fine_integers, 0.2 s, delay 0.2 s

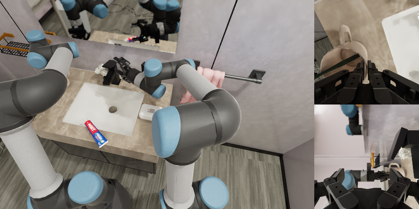R 578 209 278, 58 82 0, 0 0 -100, 85. L 624 589 120, -1 0 -100, -52 -86 1, 6. Camera -104 -26 945, 55 1 -83, 4 -100 1
57756,20880,27784,-15181,4833,-4843,8493,62388,58905,12016,30204,-8437,-97,611

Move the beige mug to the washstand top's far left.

57748,20876,27767,-15180,4838,-4849,8500,67946,55374,11555,31043,-4460,-95,8
